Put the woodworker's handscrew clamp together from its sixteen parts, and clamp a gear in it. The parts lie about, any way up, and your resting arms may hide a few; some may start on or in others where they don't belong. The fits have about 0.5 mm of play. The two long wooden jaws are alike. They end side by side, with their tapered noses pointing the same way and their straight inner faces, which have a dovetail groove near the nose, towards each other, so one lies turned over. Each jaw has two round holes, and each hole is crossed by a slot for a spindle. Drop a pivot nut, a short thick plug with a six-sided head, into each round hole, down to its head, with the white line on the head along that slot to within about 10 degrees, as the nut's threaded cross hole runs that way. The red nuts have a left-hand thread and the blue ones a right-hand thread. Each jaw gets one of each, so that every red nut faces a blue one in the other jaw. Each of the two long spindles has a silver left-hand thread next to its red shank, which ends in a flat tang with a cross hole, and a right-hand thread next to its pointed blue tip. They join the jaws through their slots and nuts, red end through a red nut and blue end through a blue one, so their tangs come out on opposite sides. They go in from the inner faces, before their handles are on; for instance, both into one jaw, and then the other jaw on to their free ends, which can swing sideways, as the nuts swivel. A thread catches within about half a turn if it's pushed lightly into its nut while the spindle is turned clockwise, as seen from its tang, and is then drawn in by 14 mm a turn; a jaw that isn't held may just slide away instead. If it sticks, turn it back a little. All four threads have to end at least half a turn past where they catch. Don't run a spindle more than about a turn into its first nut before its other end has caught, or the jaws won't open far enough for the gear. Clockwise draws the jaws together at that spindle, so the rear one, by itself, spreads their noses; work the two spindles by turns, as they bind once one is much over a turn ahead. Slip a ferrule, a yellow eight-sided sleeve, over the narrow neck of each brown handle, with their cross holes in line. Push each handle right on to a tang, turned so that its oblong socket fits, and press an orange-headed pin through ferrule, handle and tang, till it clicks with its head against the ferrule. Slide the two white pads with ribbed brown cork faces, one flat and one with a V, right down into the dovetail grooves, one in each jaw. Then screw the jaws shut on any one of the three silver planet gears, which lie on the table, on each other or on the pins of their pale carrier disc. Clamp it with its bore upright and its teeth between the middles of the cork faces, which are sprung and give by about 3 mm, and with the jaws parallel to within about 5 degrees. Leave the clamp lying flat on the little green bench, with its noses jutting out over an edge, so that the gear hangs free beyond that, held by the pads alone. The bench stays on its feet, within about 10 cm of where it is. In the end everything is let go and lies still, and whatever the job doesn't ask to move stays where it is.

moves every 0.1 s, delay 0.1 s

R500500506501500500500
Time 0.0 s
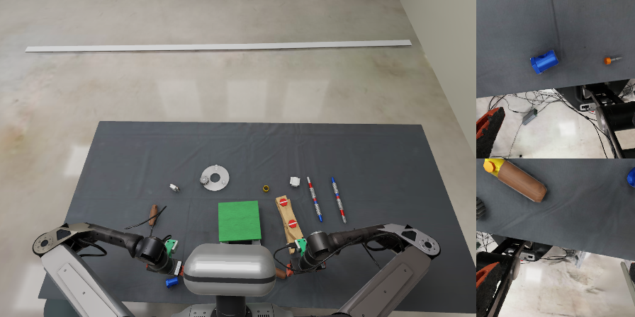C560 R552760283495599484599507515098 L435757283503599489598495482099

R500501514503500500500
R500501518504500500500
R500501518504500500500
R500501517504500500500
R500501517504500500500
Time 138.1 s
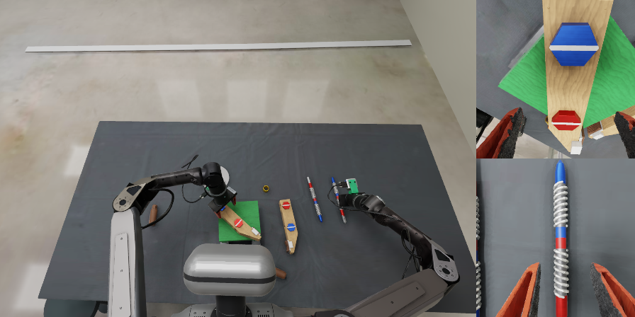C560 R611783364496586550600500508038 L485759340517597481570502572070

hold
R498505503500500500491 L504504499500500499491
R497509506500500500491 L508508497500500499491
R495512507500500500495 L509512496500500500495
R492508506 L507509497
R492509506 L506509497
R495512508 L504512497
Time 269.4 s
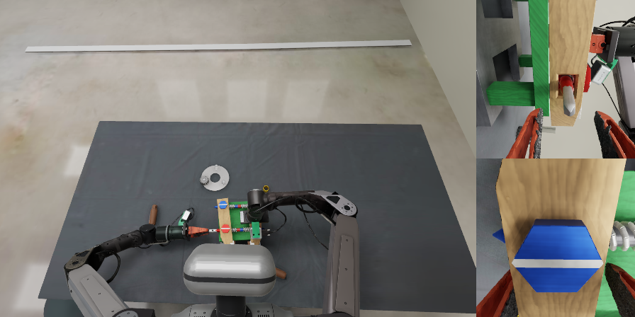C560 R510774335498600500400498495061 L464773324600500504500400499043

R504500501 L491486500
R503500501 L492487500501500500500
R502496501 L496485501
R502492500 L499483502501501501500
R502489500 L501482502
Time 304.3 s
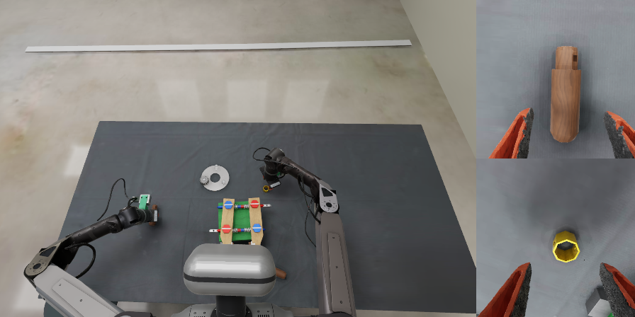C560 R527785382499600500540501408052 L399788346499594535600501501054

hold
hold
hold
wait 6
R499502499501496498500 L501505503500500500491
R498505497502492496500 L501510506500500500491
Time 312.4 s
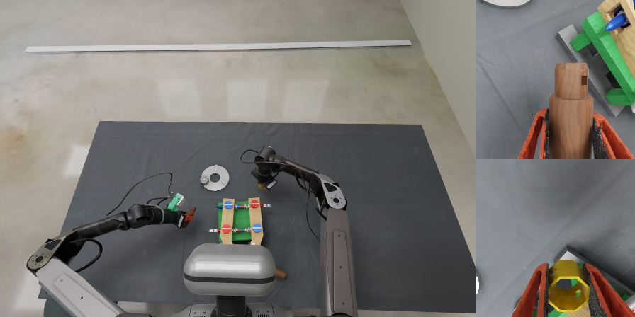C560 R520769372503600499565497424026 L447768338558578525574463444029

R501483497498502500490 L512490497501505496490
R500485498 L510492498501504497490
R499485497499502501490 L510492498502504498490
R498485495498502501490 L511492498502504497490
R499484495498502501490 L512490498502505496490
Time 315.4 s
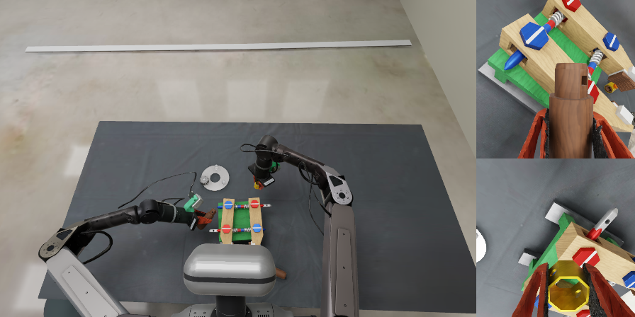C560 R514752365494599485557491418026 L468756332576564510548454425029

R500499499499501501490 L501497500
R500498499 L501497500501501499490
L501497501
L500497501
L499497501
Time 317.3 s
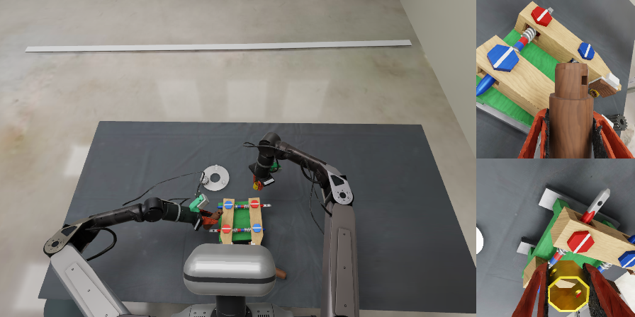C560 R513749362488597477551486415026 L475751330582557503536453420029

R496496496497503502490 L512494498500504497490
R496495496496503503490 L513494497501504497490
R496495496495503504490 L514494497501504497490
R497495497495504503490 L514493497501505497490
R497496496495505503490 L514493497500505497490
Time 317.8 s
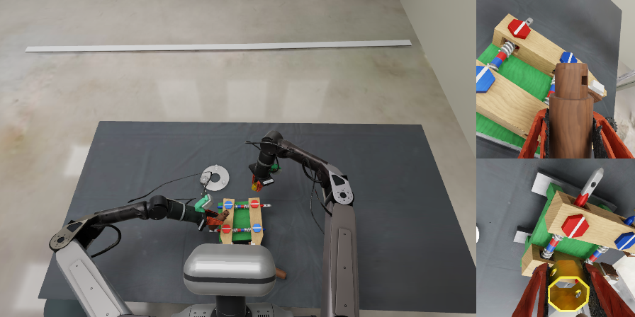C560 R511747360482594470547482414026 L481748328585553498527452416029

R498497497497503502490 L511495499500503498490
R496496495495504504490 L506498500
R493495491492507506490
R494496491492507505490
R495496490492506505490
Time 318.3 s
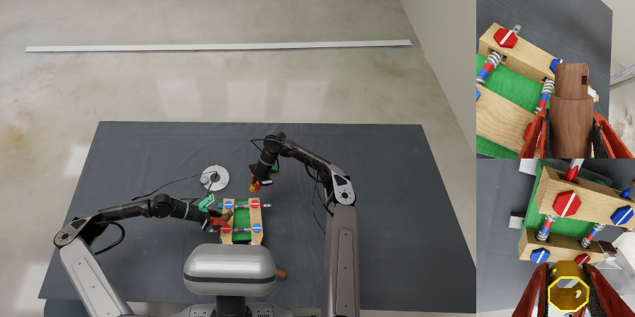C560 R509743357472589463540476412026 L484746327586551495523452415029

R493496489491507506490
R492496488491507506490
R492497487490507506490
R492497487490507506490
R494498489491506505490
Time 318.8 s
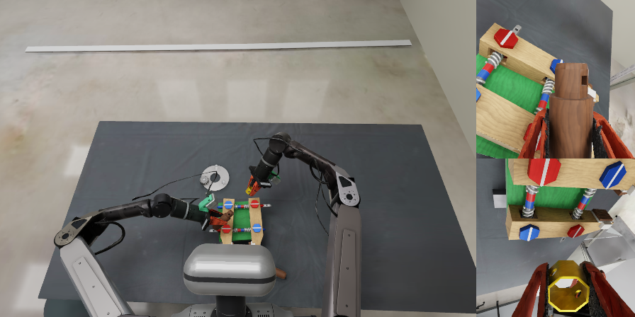C560 R504740352458578455531466411026 L484746328586551495523452415029

R494499488492505505490
R492499487493505505490
R492499486493505504490
R493499486495503503490
R493500487497502502490
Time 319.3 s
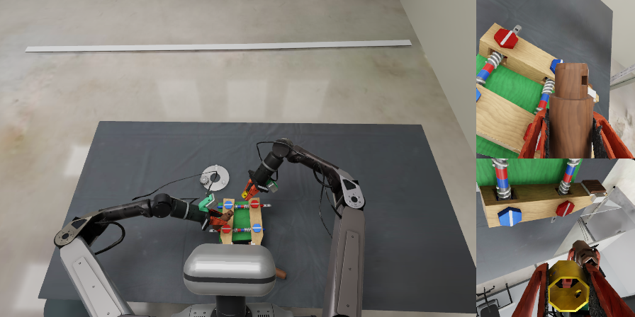C560 R500738347447569450526457413026 L484746328586551495523452415029

R493500488
R494500488498500501490
R494500489498500502490
R494500490498501502490
R495501491
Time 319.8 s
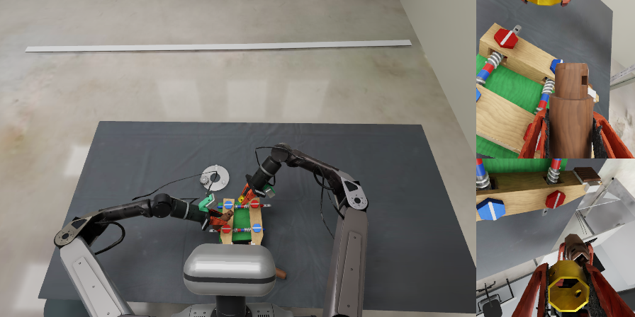C560 R497737342444566449525455414026 L484746328586551495523452415029

R496501492
R496501492499500501490
R497501494
R497502495498500500490
R496502494
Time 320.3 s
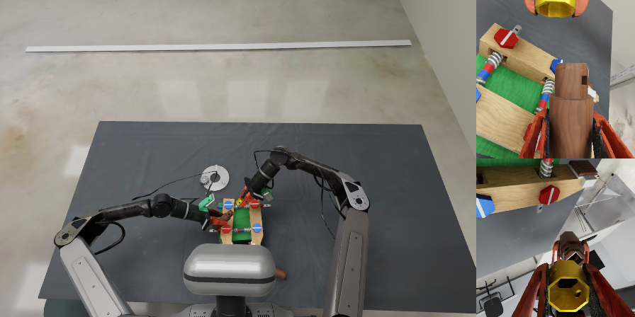C560 R496736340443564449524454415026 L484746328586551495523452415029

R495501493499500501490
R495501493
R497502494
R498502495499500501490
R498502495
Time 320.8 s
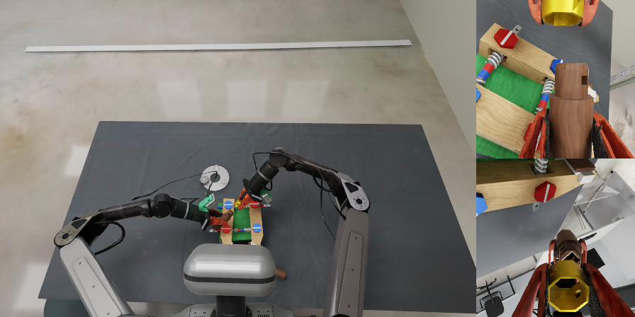C560 R494736338442563449524453415026 L484746328586551495523452415029

R498502495
R497501496
R497501496499500500490
R497501495
R497501495
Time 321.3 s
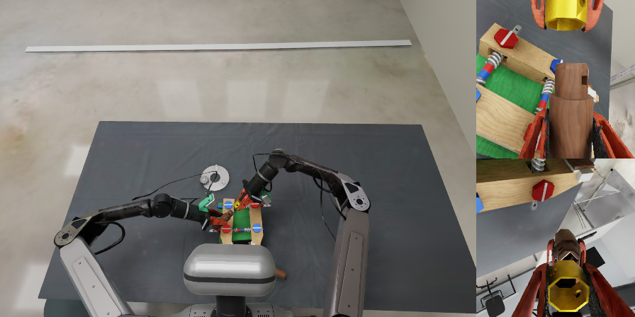C560 R493736337442563449523452415026 L484746328586551495523452415029

R497502495
R497502496499500501490
R497502495
R498502495
R498501495
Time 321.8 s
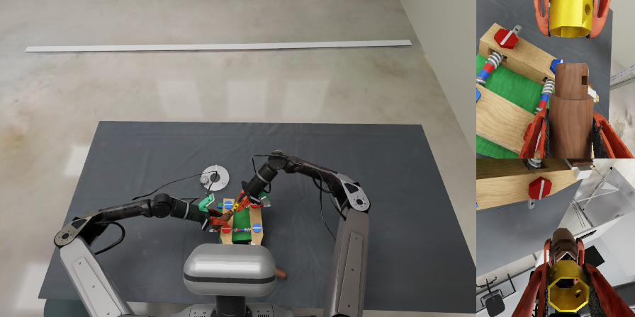C560 R492736336441562448523452415026 L484746328586551495523452415029

R498501496
R499501497
R499502498
R499502498
R499502498
R499501498
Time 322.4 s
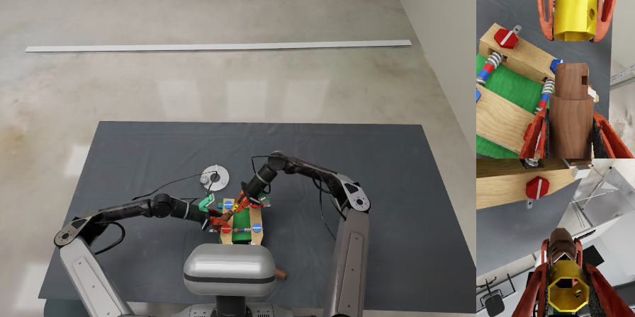C560 R492736335441562448524452416026 L484746328586551495523452415029

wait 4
R499501500
R499502500
R498502499
R498502499499499501490
R498502499
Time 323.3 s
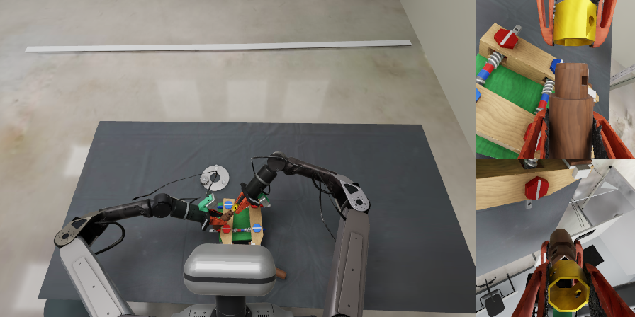C560 R492737335441561448524452416026 L484746328586551495523452415029

R498502499
R497502499
R497502498
R497502499499498500490
R497502498
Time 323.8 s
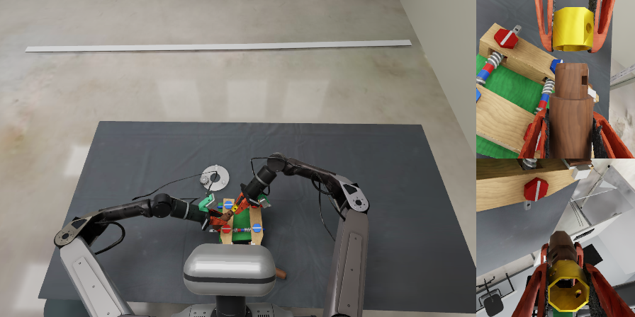C560 R491738334441561447524451416026 L484746328586551495523452415029

R497502498
R498501498
R498501498
R498500498
R498500499
hold
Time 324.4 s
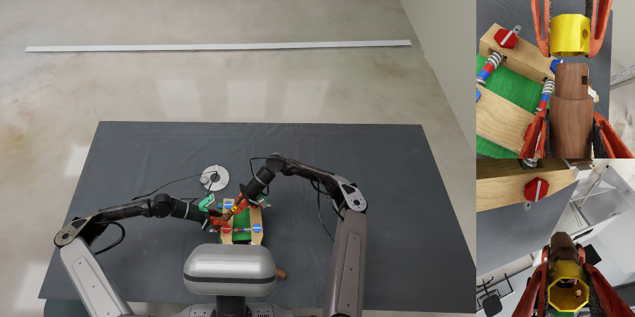C560 R491739334441560446525450417026 L484746328586551495523452415029

hold
hold
hold
R499500499500501502490
R499500497500502503490
R499501497499502503490
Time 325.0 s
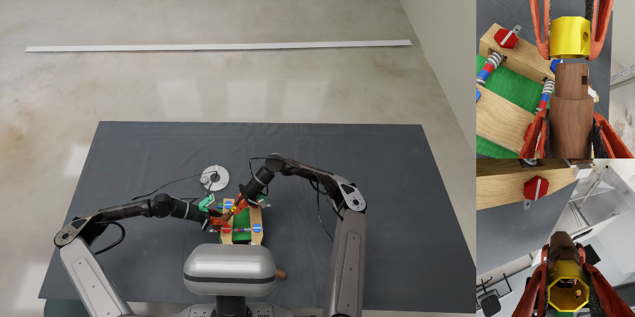C560 R490739334440560446526451417026 L484746328586551495523452415029

hold
R501501500
R500501500
R499501500
R499502500
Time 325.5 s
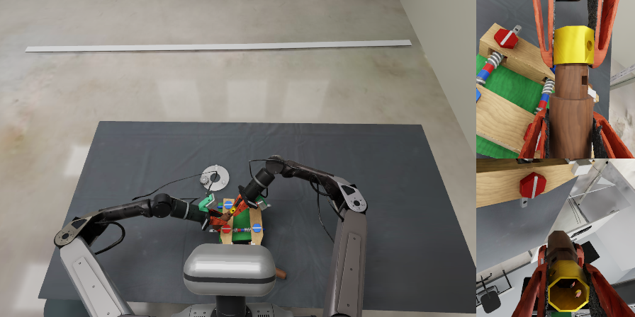C560 R489739333439558446526451417026 L484746328586551495523452415029

R499501499
R498501499
R498502499
R498502498
R499501499
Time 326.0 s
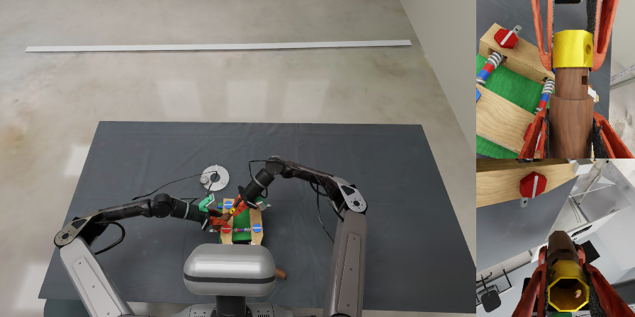C560 R489740333439558446526451417026 L484746328586551495523452415029

R499501499
R498502498
R497502498
R498502498
R499501499
hold
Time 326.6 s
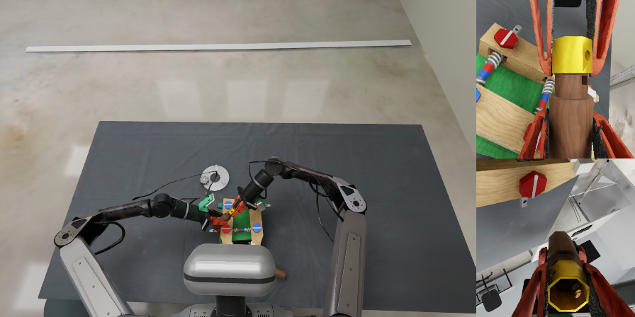C560 R488740332438558447526451417026 L484746328586551495523452415029

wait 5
R498501499
R497502498
R497502497
R497502497
R497502498
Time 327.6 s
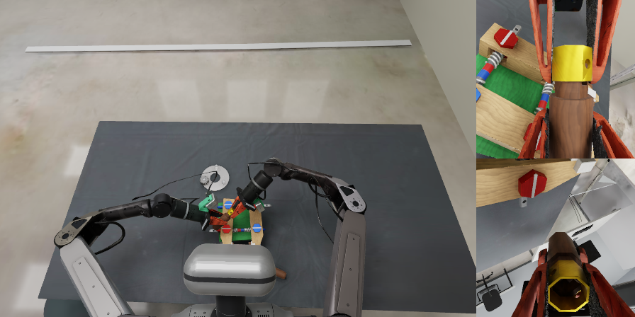C560 R487741332438558447525451417026 L484746328586551495523452415029

R497502498
R497502498
R497502498
R497502497
R496502497
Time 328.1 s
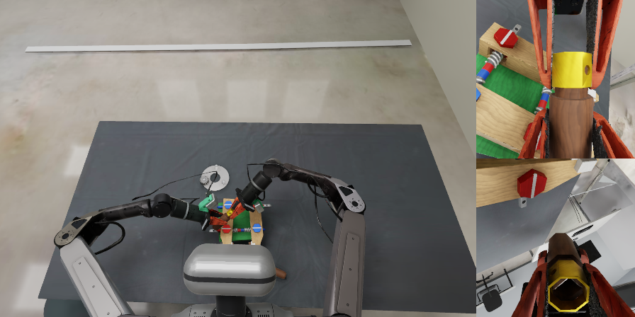C560 R487741331438558447525451417026 L484747328586551494523452415029

R496502497
R496502497
R495502497
R495503496
R495503496
R495503496
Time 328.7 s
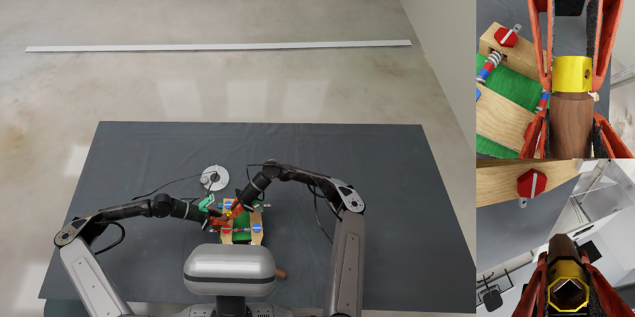C560 R486742331438558447525451417026 L484747328586551494523452415029

R495503496
R495503496
R495502496
R495502496
R496502497
R497501497
R497501498 L501498500
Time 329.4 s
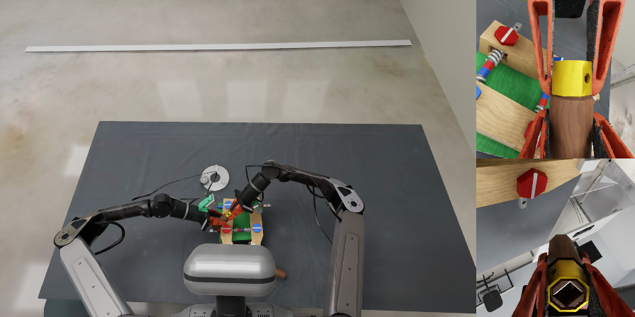C560 R485742330438558447525451417026 L484747327586552494523452416029

R498500498
R498500498
R499500498 L501499501
hold
hold
L501498500
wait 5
R499500499500500500514
R499500499500500500512
R499500499500500500509
R500499498
R500499498
R500499498
R504496501
R507493505
R511490507
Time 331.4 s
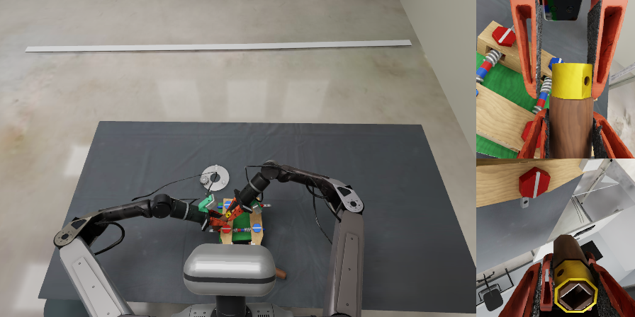C560 R485742331438558448525451416036 L484746327586551494523451416029

R513488510 L500502500
R513489510 L498504499
R514488513 L496506498
R517488517 L495507494498502502490
R519486520502502499500 L496507495
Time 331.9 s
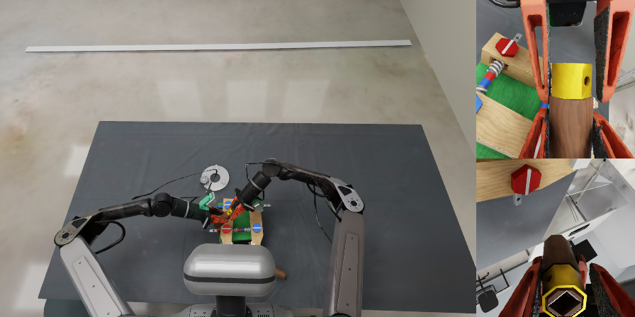C560 R487740331439556445528450418036 L485745329587549495523452415029

R517488518502503499500 L498505497
R514492516502503499500 L499503498
R513494513501503499500 L499502498
R512495512501503499500
R512495512502503499500
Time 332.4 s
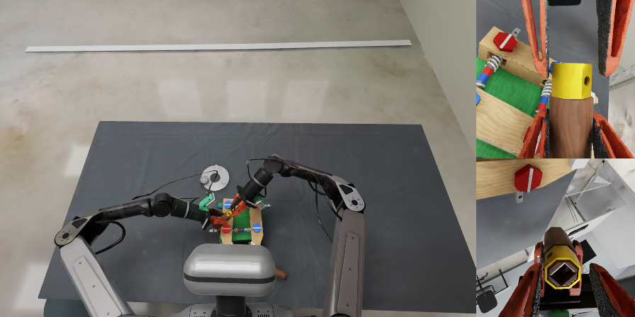C560 R488738332439556444528450418036 L485746328586550494522452415029

R512495512502503499500
R510496510501503499500
R506497506
R503499503
hold
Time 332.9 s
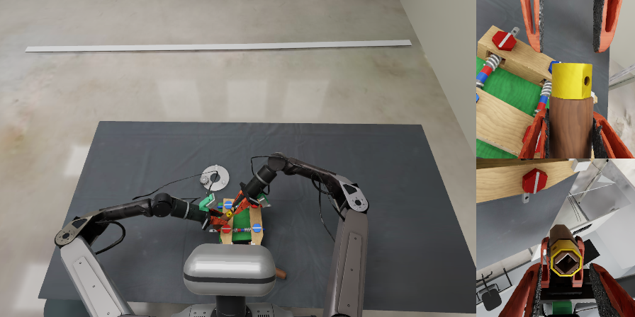C560 R491737335438558446526451417036 L485746328586550494522452415029

hold
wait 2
R504504498502501501514 L494500500
R508507496505502501514 L488500500500501501490
R512510495505503502507 L485501500499501502490
R513510496505503502500 L485500502
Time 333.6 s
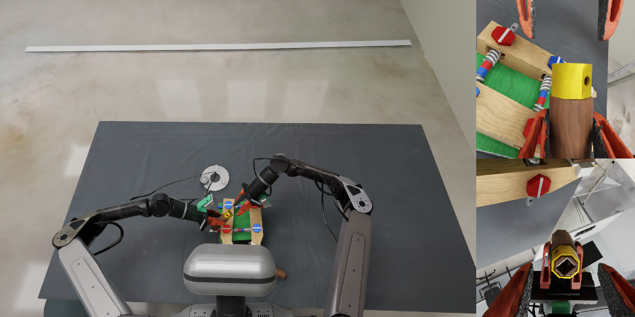C560 R493738335437560450525455414049 L482746327586551492521451415029

R511510496504503501500 L487499502500500501490
R510508496504503501500 L486499502500501502490
R510508496504503501500 L486498502
R511509496504503502500 L485498503500501502490
R511509495504503502500 L483498502500501502490
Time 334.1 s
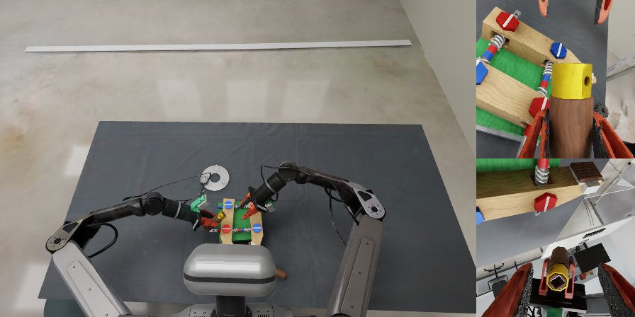C560 R498741333434562458521462410049 L475747326584553489520451415029

R512509495504503501500 L484497503500501502490
R512509495504503501500 L484498502500501502490
R510508496504503502500 L485498503500501502490
R511508496504503502500 L485498502499501502490
R512509495504503501500 L485498502500501501490
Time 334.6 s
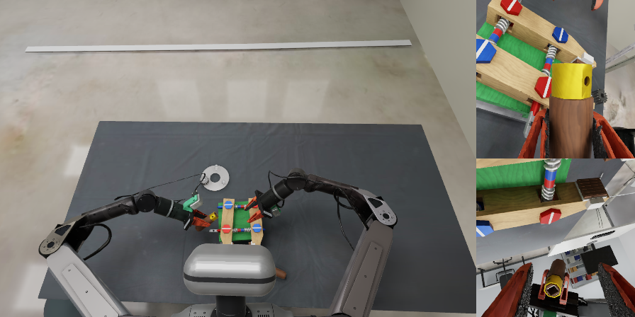C560 R503745332431564467518470406049 L468747326582555486519450415029

R513510495505503501500 L484499502500501501490
R513510494505503502500 L483499502499501502490
R513510494504503502500 L484499502500501502490
R513510495504503502500 L485498502500501502490
R512509495505503502500 L488499502500502502490
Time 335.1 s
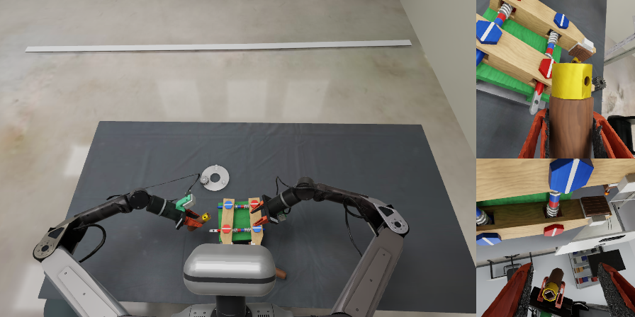C560 R508749330428565476514480403049 L461748326580557482517450415029

R512510494505504501500 L492499502500503503490
R513510494504504501500 L494500502499503503490
R513510494505503502500 L495500502499503503490
R513510494505503502500 L496500501499503503490
R512509493504503502500 L496499501500504502490
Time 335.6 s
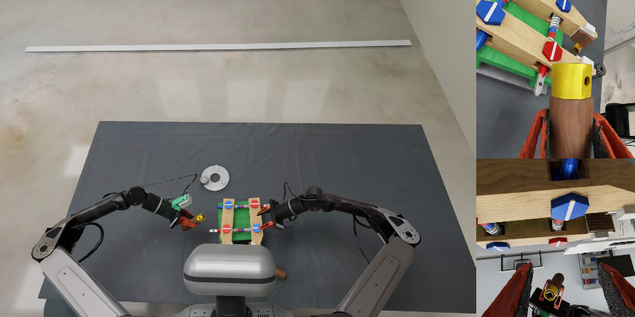C560 R514753328426566487508489401049 L455749326576561477516449416029

R513509494504503502500 L495500501499505503490
R513509494505503502500 L494501501498506505490
R513510494505503501500 L494501501498507505490
R513510493505503501500 L494501501498507505490
R507506495502502501500 L493504500498508506490
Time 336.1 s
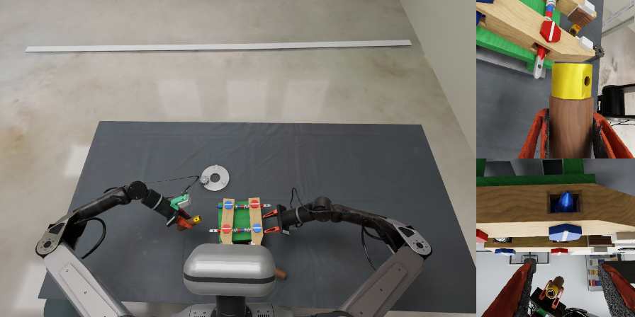C560 R520757326424565497504499400049 L451750325568565468512447416029

R503503496 L492506500497510508490
R499501497 L493505501498508507490
R498500498 L496506502498509507490
R498500498 L495509499497510508490
R498500498 L499508501498508506490
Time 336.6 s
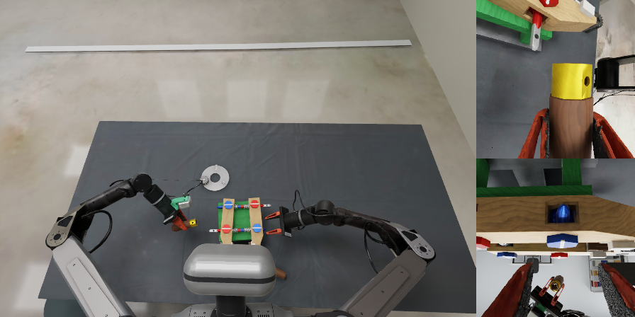C560 R522758326424565498502500400049 L446754324554571455507443418029

R499500498 L502509500499505503490
L503512500500503502490
L503515498499503502490
L503515499499503502490
L503511499
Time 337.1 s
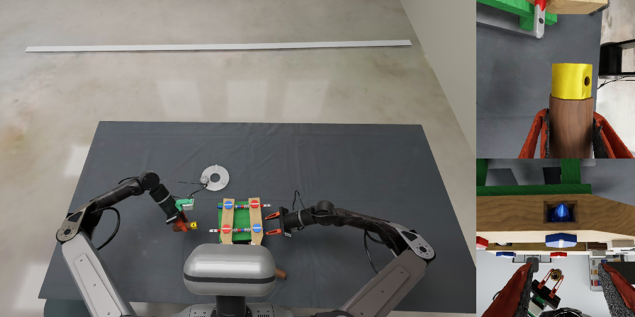C560 R521758325424565498502500400049 L446760324546573450504442419029

L505510499499502502490
L506512500499502502490
L507513500499503502490
L506511499
L506509500
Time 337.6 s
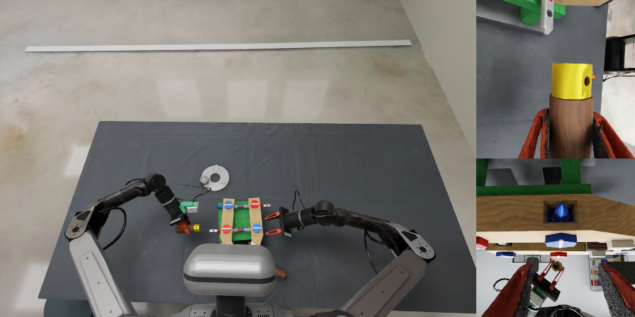C560 R521758325424565498502500400049 L448766323543574447503441420029

L505509500500502501490
L505508500
L505507500
L504507500500502501490
L504507501
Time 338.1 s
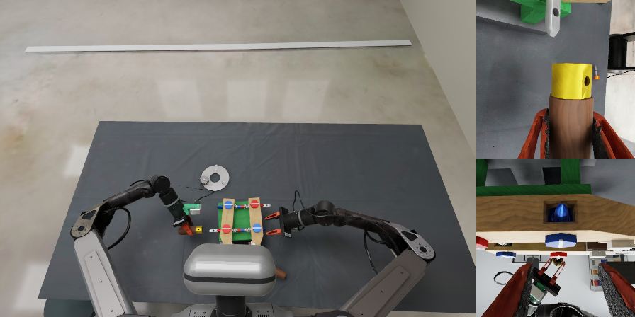C560 R521758325424565498502500400049 L449769323541574446502440420029

L504504500
L503503500
L502504501500501501490
L503505500
L504504500
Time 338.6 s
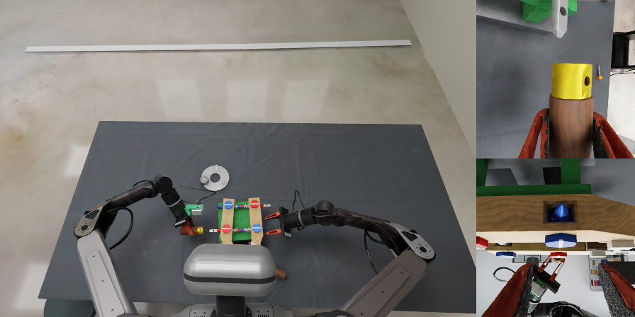C560 R521758325424565498502500400049 L450772323539574446502440420029

L503504500
L503503501500501501490
L503503500
L503503500
L502503500
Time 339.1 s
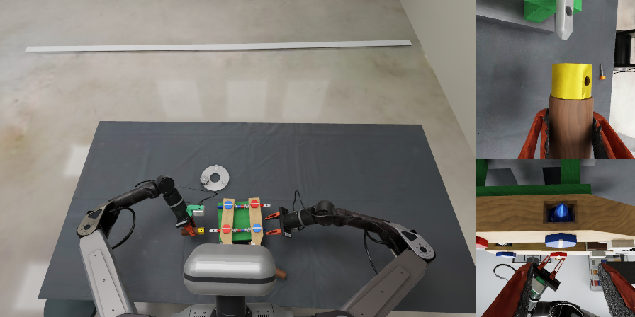C560 R521758325424565498502500400049 L451773323538574445502440420029

L502503500
L502503500
L503503500500501501490
L503502501
L503502501
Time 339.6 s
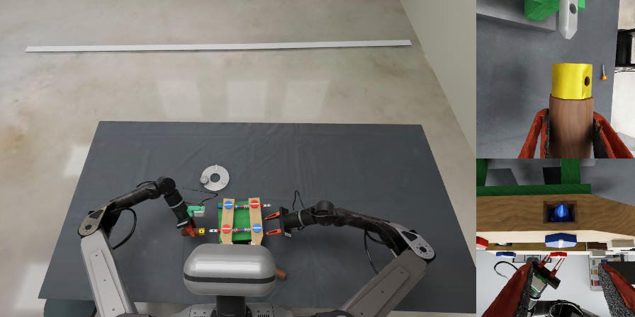C560 R521758325424564498502500400050 L451774323538575445502440420029

L502503500
L502503500
L502502500
L502501501
L502501500
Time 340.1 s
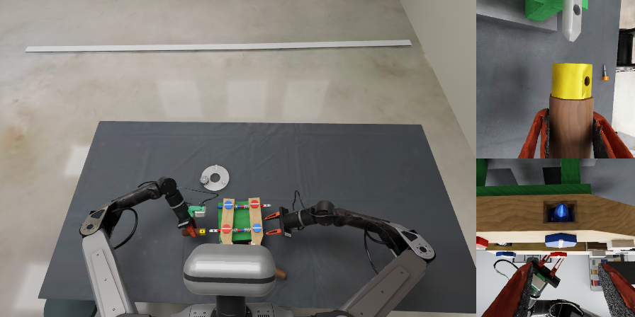C560 R521758325424564498502500400050 L452775323537575445501440420029

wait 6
R496504500
R493507501
R491509501
R490508501
R491508501
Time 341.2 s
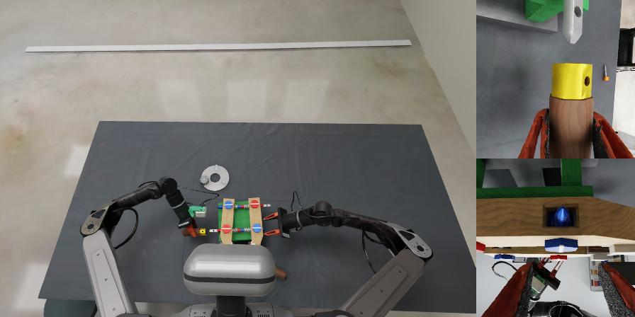C560 R520760325424564498502500400050 L452776323537575445501440420029

R492507501
R492507500
R492506501
R493506501
R494505501
